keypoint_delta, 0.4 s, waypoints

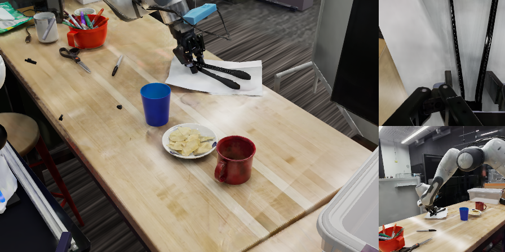R 27 674 1224, 39 89 -26, -54 -1 -84, 45. Camera 690, 0 60 80, 100 0 0

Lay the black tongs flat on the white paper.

R502492500499498494504499502
